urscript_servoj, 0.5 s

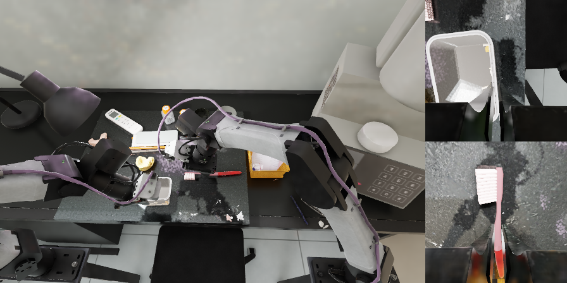R joints 53 133 106 -48 -11 -36, 280 -9 19, -1 32 -95, 100 0 -1, 9. L joints -48 80 39 -19 23 39, 164 151 57, 2 -61 -79, -100 4 -6, 6. Camera -51 -62 663, 58 4 -81, 4 -100 -2
servoj([0.9201, 2.3264, 1.8523, -0.8359, -0.1988, -0.6242]) # right
rq_move(228) # right
servoj([-0.8292, 1.3927, 0.6795, -0.3291, 0.4035, 0.6834]) # left
rq_move(238) # left

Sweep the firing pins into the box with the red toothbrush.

rq_move(255) # right
servoj([-0.8288, 1.4320, 0.6691, -0.2826, 0.4256, 0.6884]) # left
rq_move(255) # left
